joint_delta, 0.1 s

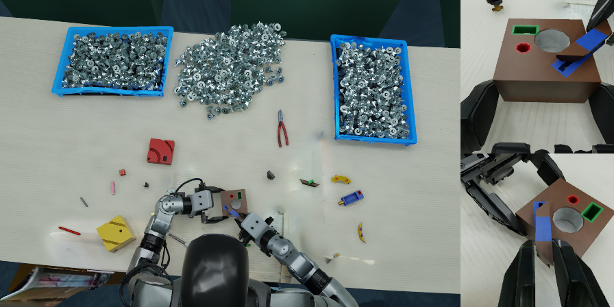R joints -11 -46 35 -33 27 27 7, 215 -33 44, 52 68 -51, 80 -60 1, 13. L joints -24 25 -14 9 -1 5 -64, 256 18 17, 17 -89 -41, -98 -18 -2, 72. Camera 42 -8 1158, 31 1 -95, 7 -100 1

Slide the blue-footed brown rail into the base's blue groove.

R500500501500500500498496 L503497493499500492494459
